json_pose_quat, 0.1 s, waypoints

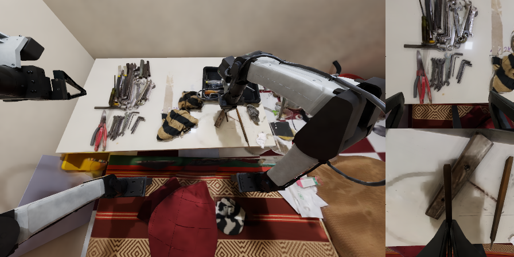R 337 -179 95, -3 -3 -100, 3 -100 3, 6. L 281 367 308, 48 0 -88, 1 -100 1, 98. Camera 55 4 562, 37 -3 -93, -3 -100 1
{"right": {"position": [0.337, -0.179, 0.095], "rotation": [0.013, 1.000, 0.016, -0.014], "gripper": 0.006}, "left": {"position": [0.281, 0.367, 0.308], "rotation": [0.003, 0.969, 0.004, 0.246], "gripper": 0.098}}

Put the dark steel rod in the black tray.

{"right": {"position": [0.421, -0.257, 0.107], "rotation": [0.045, 0.985, 0.163, 0.013], "gripper": 0.000}}
